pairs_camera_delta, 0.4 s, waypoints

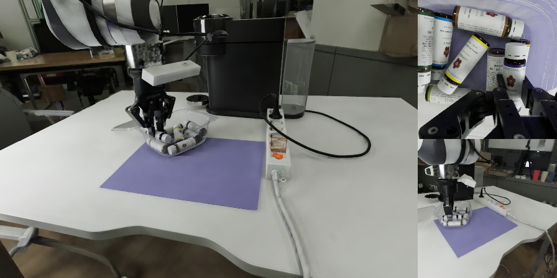R -136 -15 614, 5 90 43, -66 35 -67, 23. Camera 306, -5 -89 -46

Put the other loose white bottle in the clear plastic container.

position x=+0 y=+0 z=+6 rotation rx=+1.4 ry=+0.0 rz=-0.1 grip=+14
